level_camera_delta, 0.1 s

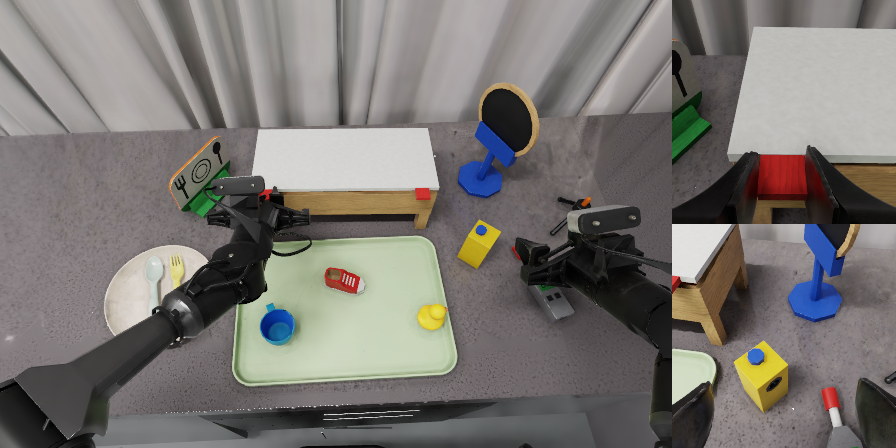R 305 526 297, -17 55 81, 98 1 20, 76. L -124 585 417, -1 48 87, 100 0 1, 24. Camera 722, -1 85 53, 100 1 0

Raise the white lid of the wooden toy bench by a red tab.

R501516474494510499502 L499460508508501499497
